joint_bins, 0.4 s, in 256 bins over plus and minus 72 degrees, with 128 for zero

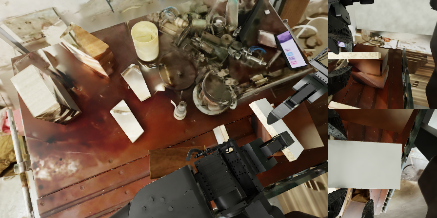R joints -101 -59 101 -107 -11 -57 55, 292 -77 230, -30 57 -76, -8 78 62, 92. L joints -77 70 -67 -146 10 -10 -48, 243 -24 297, -2 -79 -61, -13 60 -79, 49. Camera 311 242 765, 23 -9 -97, -36 -93 0

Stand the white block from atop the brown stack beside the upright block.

128 128 128 128 128 128 128 139 130 121 125 134 124 125 128 133
